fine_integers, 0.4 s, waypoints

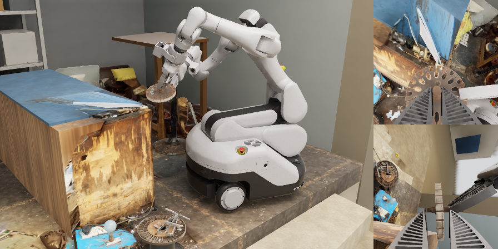R 490 112 684, 60 72 -35, 22 27 94, 46. L 537 169 706, 20 -59 -78, -66 -67 34, 16. Base. Camera 943 1820 1133, -29 -89 -34, -95 31 0
48969,11248,68424,7831,21611,15058,4626,53723,16938,70551,24141,-8335,5484,1648,0,0,0

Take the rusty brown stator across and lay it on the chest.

50220,12478,67869,7877,21583,15072,4603,53727,16933,70576,24137,-8339,5491,0,-1,-1,0
